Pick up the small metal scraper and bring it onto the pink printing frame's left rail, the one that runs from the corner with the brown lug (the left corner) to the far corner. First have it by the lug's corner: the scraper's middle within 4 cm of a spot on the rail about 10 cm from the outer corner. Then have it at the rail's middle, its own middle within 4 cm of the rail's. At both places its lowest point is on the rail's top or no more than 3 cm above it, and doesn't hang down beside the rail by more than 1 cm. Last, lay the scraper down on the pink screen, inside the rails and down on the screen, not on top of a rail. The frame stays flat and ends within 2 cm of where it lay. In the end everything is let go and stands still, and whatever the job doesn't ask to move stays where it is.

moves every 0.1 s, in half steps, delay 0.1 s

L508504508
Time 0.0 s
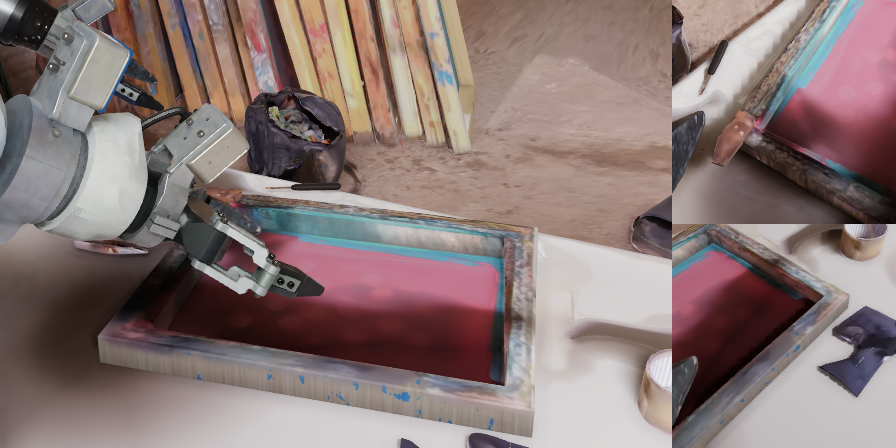C530 R495583383567561543552503415102e377504298 L449583475578559522527499404101e310505442

L514510517499502502500
L529518534499504506494
L541524548501506509494
L560530564501508509490e556558574
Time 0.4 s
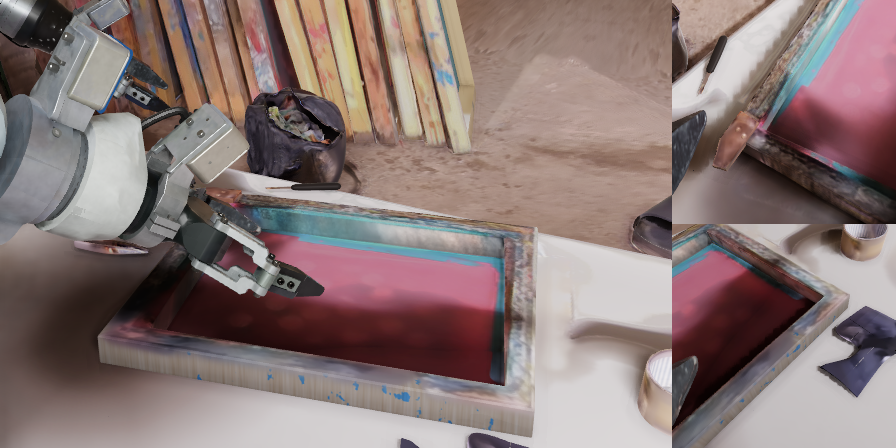C530 R495583383567561543552503415102e377504298 L454587480576563519525499403097e315511448

L568538575500508511493e569562588
L575542584501510513489
L579548586498510514492
L579552590499510513488
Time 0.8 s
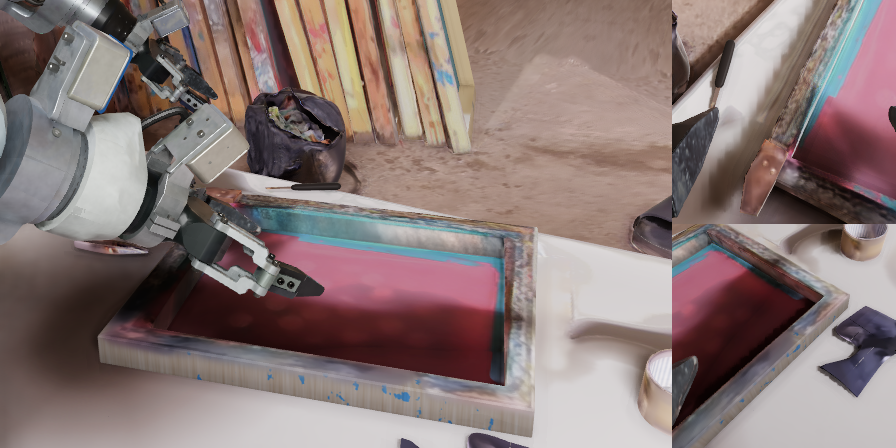C530 R495583383567561543552503415102e377504298 L468596494570570513518500402085e330521464

L576558587501510513492
L571568584500508515488
L570572582499508517492e610512590
L558576573498508514489e605502579
